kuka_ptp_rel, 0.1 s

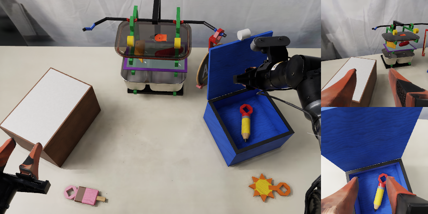R joints -1 94 -82 11 53 -10, 417 -269 247, 52 11 -85, 11 -99 -6, 45. L joints -10 18 -28 4 26 -4, 192 254 320, 97 -18 -18, -19 -98 -3, 49. Camera -20 -20 849, 50 0 -86, 1 -100 0

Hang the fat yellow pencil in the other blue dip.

R: PTP_REL {A1 0.48, A2 -0.09, A3 1.93, A4 -1.44, A5 0.01, A6 2.60}
R: GRIP(46.4)
L: GRIP(49.8)
